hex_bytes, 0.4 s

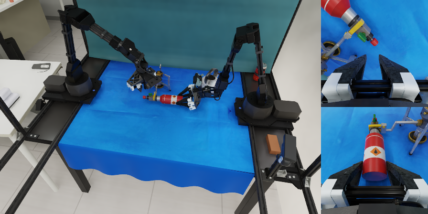R 91 759 831, -93 35 13, 13 0 99, 50. L -98 710 860, 1 99 15, -76 11 -64, 25. Camera 792, -1 70 71, 100 1 0

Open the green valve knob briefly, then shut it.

800800800800800800DD48487D27F17AC82504888E
